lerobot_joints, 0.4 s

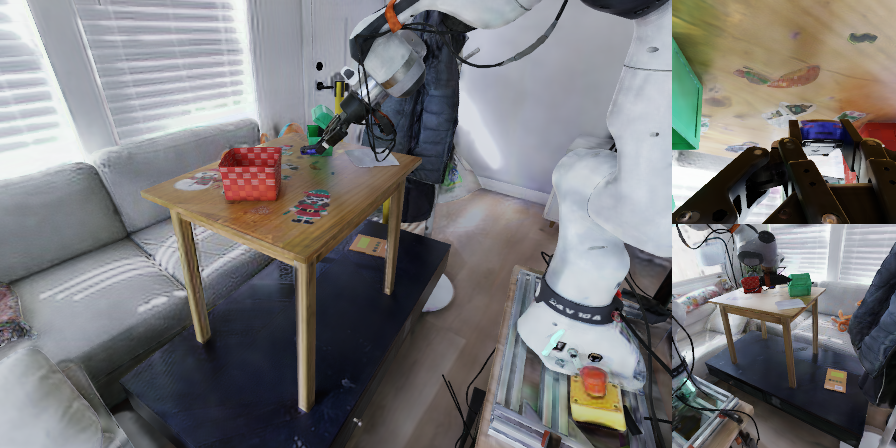R joints 35 3 -49 -124 59 143 -91, 640 -78 64, 55 37 -75, -57 82 -1, 32. Camera 145 670 366, 44 -73 -52, -86 -51 1
{"j1.pos": 35.4, "j2.pos": 3.5, "j3.pos": -49.1, "j4.pos": -124.0, "j5.pos": 59.0, "j6.pos": 143.3, "j7.pos": -91.1, "grip.pos": 37}

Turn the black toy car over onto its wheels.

{"j1.pos": 36.4, "j2.pos": -1.5, "j3.pos": -48.9, "j4.pos": -126.1, "j5.pos": 53.9, "j6.pos": 145.2, "j7.pos": -86.0, "grip.pos": 0}
